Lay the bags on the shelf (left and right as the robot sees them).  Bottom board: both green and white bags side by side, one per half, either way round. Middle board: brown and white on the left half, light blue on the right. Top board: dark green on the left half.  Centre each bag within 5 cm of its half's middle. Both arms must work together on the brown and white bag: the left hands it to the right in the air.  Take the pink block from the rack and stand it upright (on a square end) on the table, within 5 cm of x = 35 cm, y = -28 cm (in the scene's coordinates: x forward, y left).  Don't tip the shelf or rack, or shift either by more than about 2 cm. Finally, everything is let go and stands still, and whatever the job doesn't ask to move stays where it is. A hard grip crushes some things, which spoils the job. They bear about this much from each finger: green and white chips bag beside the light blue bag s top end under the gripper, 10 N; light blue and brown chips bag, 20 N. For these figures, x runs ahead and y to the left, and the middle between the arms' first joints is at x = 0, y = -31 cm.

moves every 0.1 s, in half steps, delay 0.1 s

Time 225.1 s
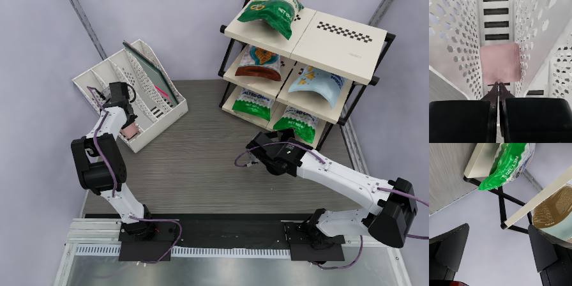C561 R565677348535564569476435572086 L399702390453576546571501570000

L495460507510498506500
L495460507510498506500
L495460507510498506500
L495460507510498506500
L495462507509496504500
L494462505509496504500
L496468505509498504500
L497480499506498504500
L497486499
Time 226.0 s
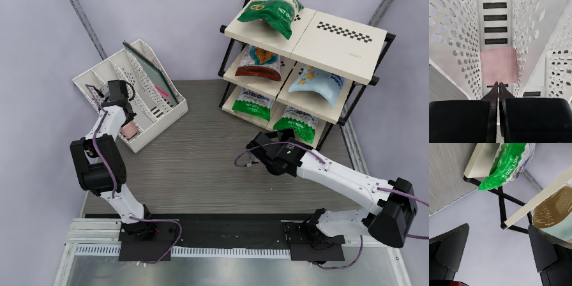C561 R565677348535564569476435572086 L399699391452574548571500571000

L497490499
L497490499
L497490499
L497490499
L497490499
L497490499
L497490499
L499494498
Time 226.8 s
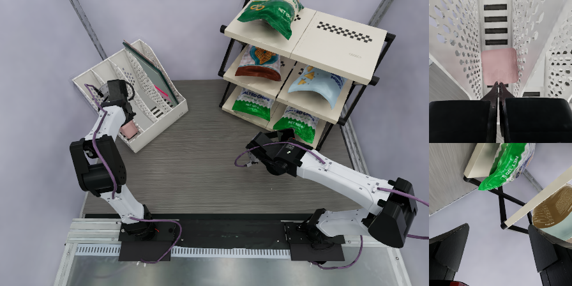C561 R565677348535564569476435572086 L398697391451573548570500571000

hold
hold
L502508499
L502508499
